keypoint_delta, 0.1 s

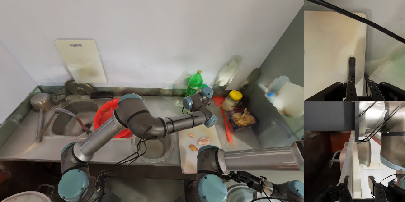R 476 916 228, -91 0 41, 0 -100 0, 46. L 346 905 604, 0 100 0, -2 0 100, 21. Camera 928, 0 75 66, 100 -1 0

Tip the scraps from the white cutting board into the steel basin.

R484499507500497501499506501 L500500500500500479500500521
